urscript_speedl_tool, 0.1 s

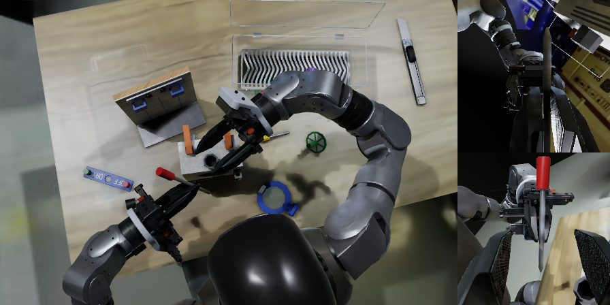R -31 706 108, -78 8 -62, -50 51 69, 49. L -59 740 67, 79 7 61, -55 54 64, 6. Camera 931, 0 99 17, 100 0 0

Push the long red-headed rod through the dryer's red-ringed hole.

speedl(in_tool([-0.017, -0.007, -0.046, -0.18, -0.05, -0.05]), a=5) # right
rq_move(14) # right
speedl(in_tool([-0.014, 0.019, -0.021, -0.03, -0.19, -0.24]), a=5) # left
rq_move(255) # left
